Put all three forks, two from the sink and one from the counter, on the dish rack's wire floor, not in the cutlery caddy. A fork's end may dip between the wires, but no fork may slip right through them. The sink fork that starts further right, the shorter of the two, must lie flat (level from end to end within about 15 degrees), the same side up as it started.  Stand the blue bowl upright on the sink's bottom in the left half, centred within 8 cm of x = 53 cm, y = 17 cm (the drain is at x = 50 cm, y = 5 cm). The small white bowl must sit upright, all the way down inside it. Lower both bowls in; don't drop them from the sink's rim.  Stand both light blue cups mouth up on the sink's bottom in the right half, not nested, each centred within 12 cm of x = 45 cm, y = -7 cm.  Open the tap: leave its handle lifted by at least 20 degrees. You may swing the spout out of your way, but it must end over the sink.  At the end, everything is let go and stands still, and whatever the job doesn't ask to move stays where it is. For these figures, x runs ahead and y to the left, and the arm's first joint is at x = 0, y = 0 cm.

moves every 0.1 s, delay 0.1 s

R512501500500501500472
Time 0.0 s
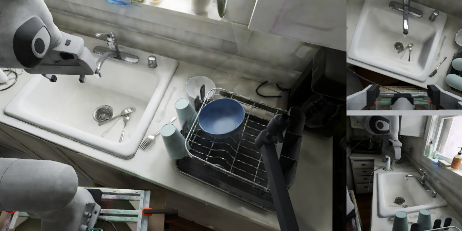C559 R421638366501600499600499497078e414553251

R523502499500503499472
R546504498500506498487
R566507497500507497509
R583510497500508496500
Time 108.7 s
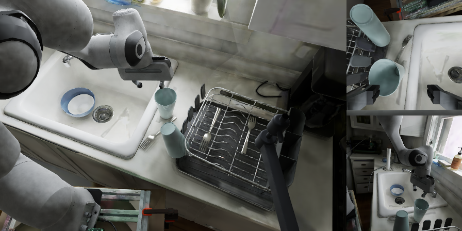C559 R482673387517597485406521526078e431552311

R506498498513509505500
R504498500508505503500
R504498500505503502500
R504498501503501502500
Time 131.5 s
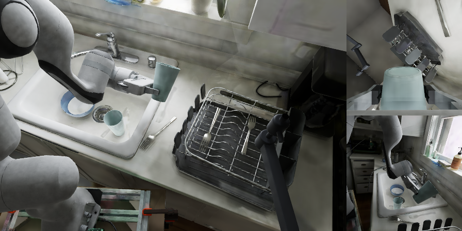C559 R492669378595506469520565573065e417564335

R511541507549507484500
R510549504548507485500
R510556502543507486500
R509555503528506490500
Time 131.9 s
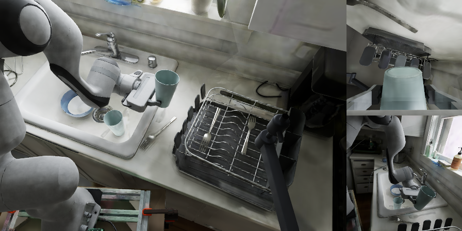C559 R494681379595506469529519594065e416573344

R507552505515505494500
R505541506507504497500
R504531506504504499500
R503522506503504500500
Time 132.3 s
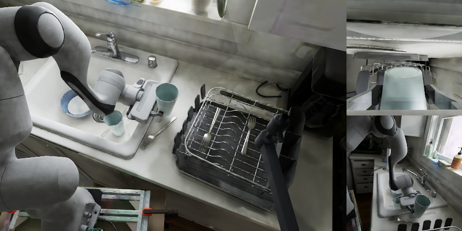C559 R496695379595504469531502595065e416584353

R503516505502505501500
R502510505502505501500
R502507504502504501500
R502504503502504501500
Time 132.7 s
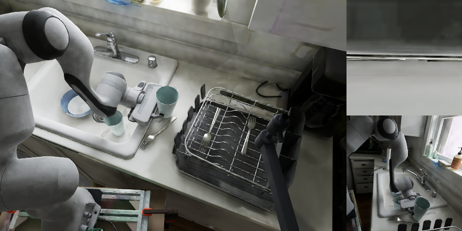C559 R496699380595504469531501595065e416588355

R501503502502504501500
R501503502502504501500
R501503502502504501500
R502503503502503501500
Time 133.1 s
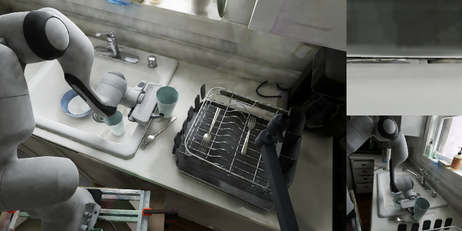C559 R496700380594505467533500595065e416589356

R502502502
R501502501
hold
hold
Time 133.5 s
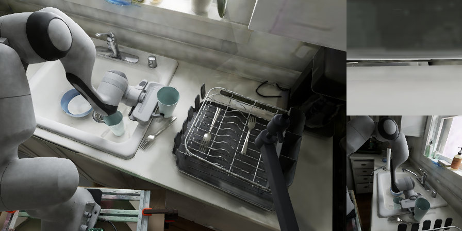C559 R497700380594506466535499594065e417589356

hold
hold
hold
hold
R500498500499500500514
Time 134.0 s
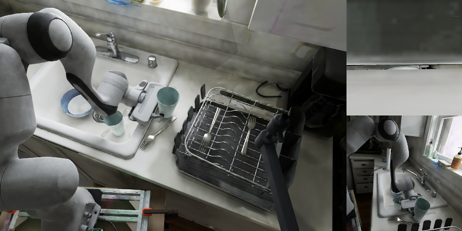C559 R497701380594506466535499594065e417590356

R500498500499500500513
R500498500499500500509
hold
hold
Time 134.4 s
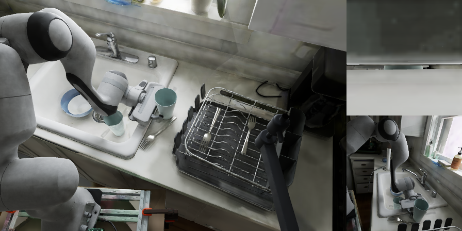C559 R497701380594506466535499594078e417590356

hold
hold
hold
R488496504
R476494509
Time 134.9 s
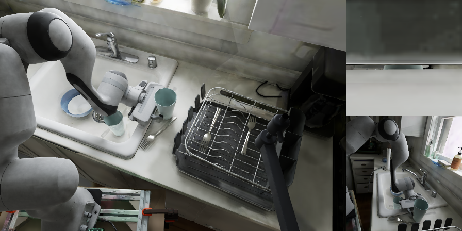C559 R496701380594506465535500594078e416589356

R460491515
R447488519501500500500
R450482517507504502500
R459476513512508504500
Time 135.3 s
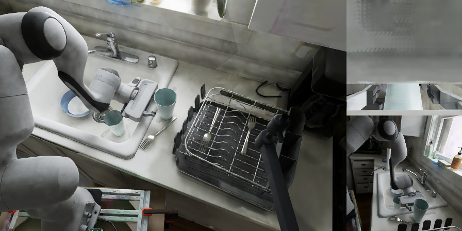C559 R484699385593506464536499593078e413588355

R473467508520514508500
R484460504527519510500
R489455501533524512500
R491454500537526514500
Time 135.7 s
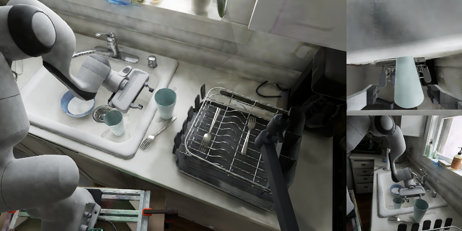C559 R476690388585521452552483584078e412579349

R493458498539526515500
R494461496540526514500
R496468491539526513500
R497473487539527513500
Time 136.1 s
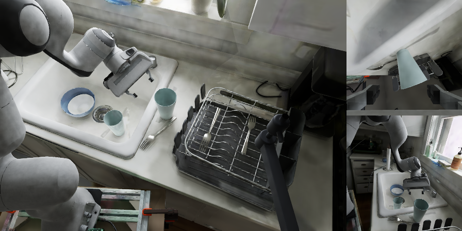C559 R474678391565553445576466556078e418567337

R501480485538527513500
R504484483538528513500
R509489482538528512500
R512492481538528512500
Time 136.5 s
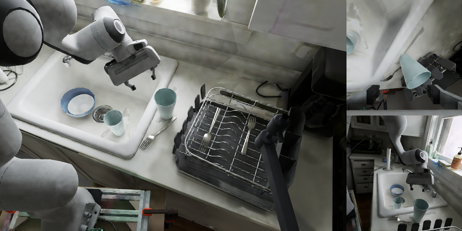C559 R476673391541580456591463518078e424558325

R512495480536527512500
R511497480534526512500
R508498481529523510500
R505498483525520508500
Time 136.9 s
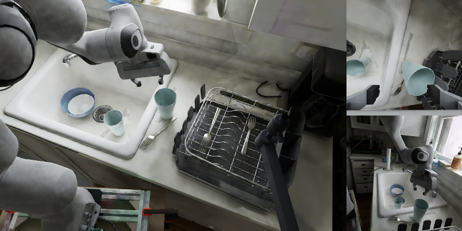C559 R482672389523594476595473486078e427553315

R500498485518515506500
R497498487514512505500
R495499489508507503500
R494499490505504502500
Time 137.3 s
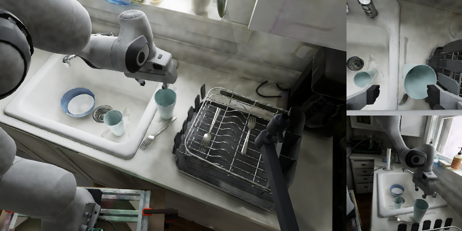C559 R484672387515599491593483468078e429551310

R494499491503502501500
R494499491
R494499491
R494499491
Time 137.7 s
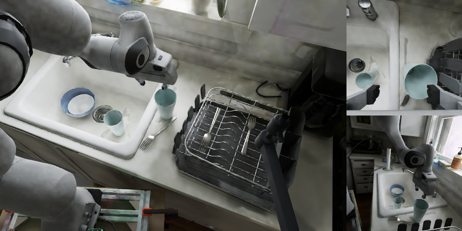C559 R484672387514599493593485466078e429551309

R495499491
R496498494
R498498497
hold
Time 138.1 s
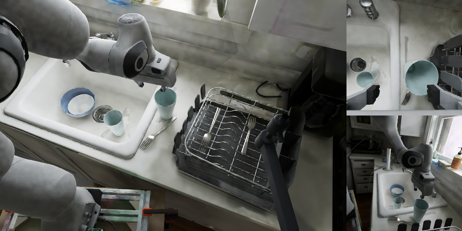C559 R483672385513599494593486465078e428550307

hold
R501502502
R501502502
R501502501
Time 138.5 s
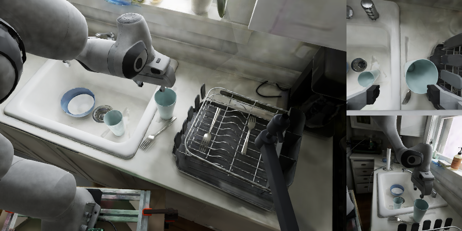C559 R482671384513599495592486465078e428550306

R502502501
R502502501
R502502501
R502502501
R501502501
R501502501
R501502501
R502502501
R502501502
R502500502
R502500502
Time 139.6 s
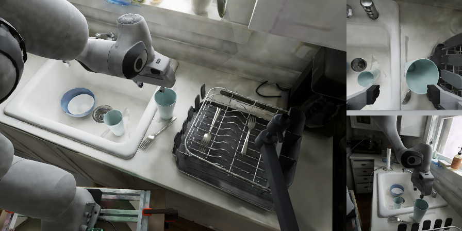C559 R482672384513599494592486465078e428550306

R502499502
R502499502
R505508502500500500460
R508517502500500500460
R509526501500500500468
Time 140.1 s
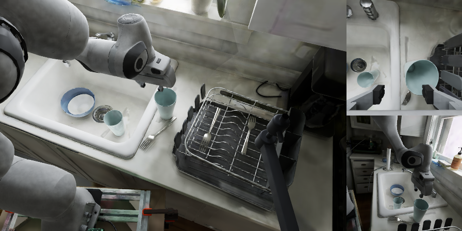C559 R483673385513599495592486464040e429551308

R510531501500499500490
R508532501500499501508
R506531501
R504526501
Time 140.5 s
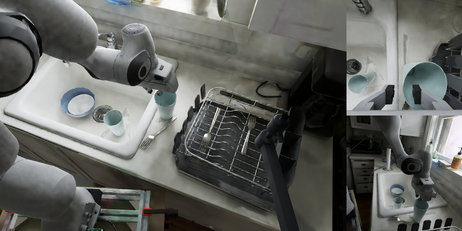C559 R486682384514599495592485464029e431553315

R503521501
R502512502
R501505502
hold
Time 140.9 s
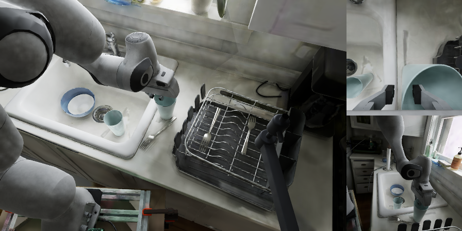C559 R487688384514599494592484465029e432556319

R500498502
R499498501
hold
hold
